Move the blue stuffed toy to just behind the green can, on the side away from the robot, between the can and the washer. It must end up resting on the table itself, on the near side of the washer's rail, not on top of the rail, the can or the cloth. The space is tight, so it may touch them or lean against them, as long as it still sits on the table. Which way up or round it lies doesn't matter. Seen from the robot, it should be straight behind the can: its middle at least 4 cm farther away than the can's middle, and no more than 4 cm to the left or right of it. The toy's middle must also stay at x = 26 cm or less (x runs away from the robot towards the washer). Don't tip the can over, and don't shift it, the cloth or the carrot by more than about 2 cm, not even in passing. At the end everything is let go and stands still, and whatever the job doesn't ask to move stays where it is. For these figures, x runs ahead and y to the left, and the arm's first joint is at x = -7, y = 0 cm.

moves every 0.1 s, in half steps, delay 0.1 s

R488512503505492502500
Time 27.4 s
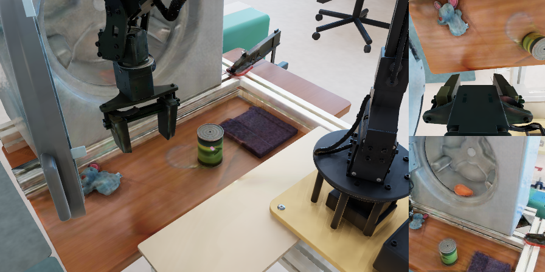C540 R484575334502599488416495446049

R475522508507486506500
R468536511509478507500
R461542510512470508500
R458546509513468510500
R460544508510470509500
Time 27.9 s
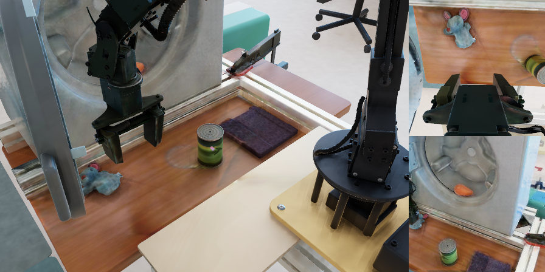C540 R477583337497600498429497430049

R474530505506482504500
R477524503504486505500
R476524504506484508500
R476524506505486507500
R482520503502488506500
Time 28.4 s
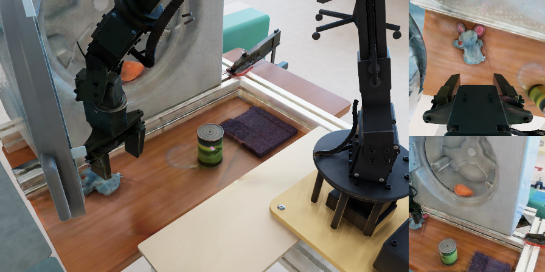C540 R472590339493600504442499419049

R486510504502494504500
R489508505502496504500
R486510504502496506500
R486512504502494506500
R486512504502492504500
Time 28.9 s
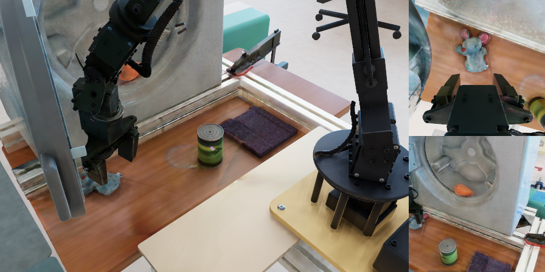C540 R470592339490599505447499415049

R486512504502492506500
R488508503
R494504500
R496502502
R496502502
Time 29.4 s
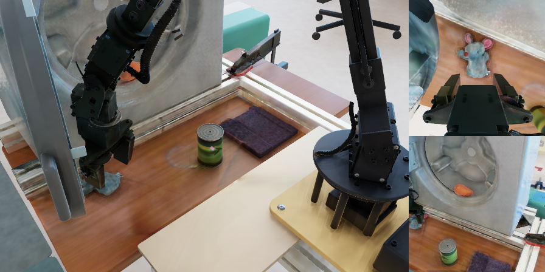C540 R469594340487599506451499413049

R496502502
R496502502
R496500502
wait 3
R499510503500504500500
R498520505500508500500
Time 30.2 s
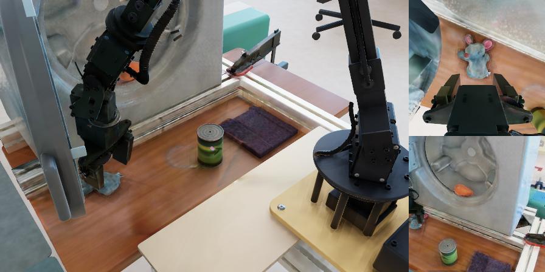C540 R468594340486599507452499412049

R494532507499506498500
R494540511
R494536511
R496528510
R497516508
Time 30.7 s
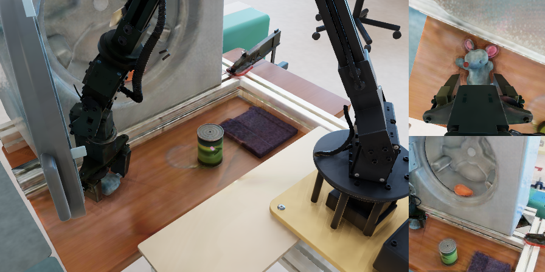C540 R466602340487599506452499413049

R500508504
R502502504500504500460
R499500503501502502460
R502500504500502500464
R503500503500502500474
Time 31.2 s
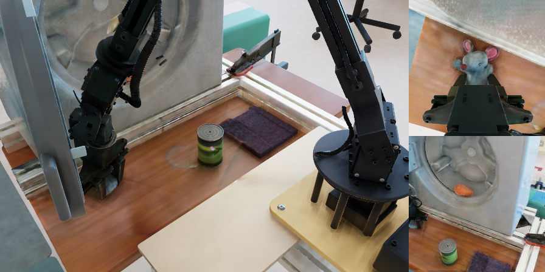C540 R465603340487599506452499412027

R502500504500502500474
R501500502500502500474
R505490502
R509480501
R517470504
R519458509
